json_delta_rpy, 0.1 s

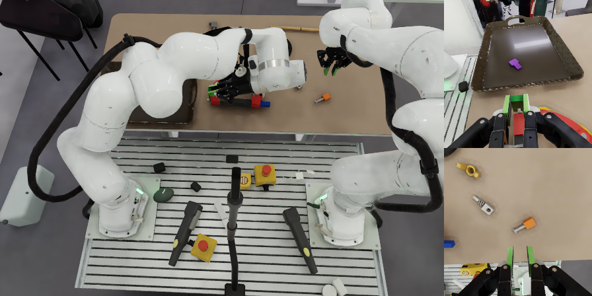R 412 -342 151, -8 0 -100, 0 -100 0, 24. L 357 81 89, 6 89 -44, 100 -6 2, 22. Camera -313 9 1073, 41 2 -91, 4 -100 -1

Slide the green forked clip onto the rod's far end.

{"left": {"position": {"x": -0.2, "y": 0.2, "z": -2.2}, "grip": 0.00}}
